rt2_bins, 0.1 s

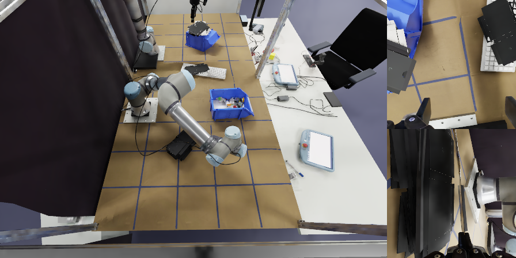R 442 -667 108, -79 49 -37, -27 26 93, 1. L 431 261 369, -9 3 -100, -17 -99 -2, 87. Camera 421 -1131 1018, 0 49 -87, 100 -1 -1

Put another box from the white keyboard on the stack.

0 128 128 127 128 128 128 173 128 128 128 128 128 128 2
